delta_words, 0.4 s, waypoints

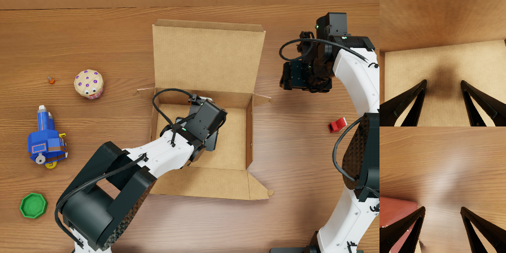R 277 813 422, -17 96 20, 99 17 0, 63. L 23 886 322, 9 87 49, 98 0 -19, 59. Camera 902, 0 94 35, 100 0 0

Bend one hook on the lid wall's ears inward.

R left 4 down 19 near 31 cw 4 close 1 L left 5 down 12 near 7 tipnear 2 tipleft 1 open 1
